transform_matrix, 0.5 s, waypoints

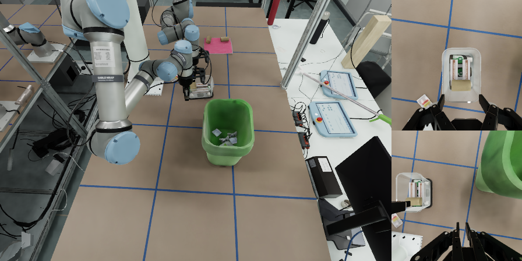R 327 -343 205, 0 0 -100, 14 -99 0, 20. L 346 -98 140, 0 1 -100, 14 -99 -1, 87. Camera 425 -1125 1021, -4 57 -82, 100 5 -1
right matrix: 0.991 0.137 -0.001 0.327 0.137 -0.991 0.000 -0.343 -0.001 0.000 -1.000 0.205; gripper: 0.020
left matrix: 0.990 0.139 -0.003 0.346 0.139 -0.990 0.005 -0.098 -0.002 -0.005 -1.000 0.140; gripper: 0.087

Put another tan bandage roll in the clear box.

right matrix: 0.990 0.138 -0.002 0.327 0.138 -0.990 -0.002 -0.343 -0.003 0.002 -1.000 0.205
left matrix: 0.990 0.138 -0.001 0.347 0.138 -0.990 -0.001 -0.100 -0.001 0.001 -1.000 0.173
